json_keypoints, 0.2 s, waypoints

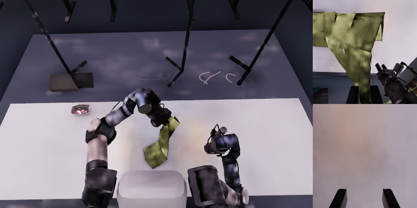R 255 -366 157, 12 1 -99, -2 -100 -1, 45. L 358 -73 353, -7 -49 -87, 49 -78 39, 12. Camera -122 -25 1336, 53 1 -85, -1 -100 -1
{"right": {"points": [240.8, -367.1, 275.7, 255.8, -333.2, 157.0, 254.6, -398.5, 156.2]}, "left": {"points": [366.5, -14.5, 457.8, 365.7, -85.3, 359.5, 350.1, -60.5, 347.0]}}

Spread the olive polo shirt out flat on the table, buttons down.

{"left": {"points": [390.5, -7.2, 494.4, 384.9, -85.4, 403.0, 373.8, -71.4, 393.9]}}
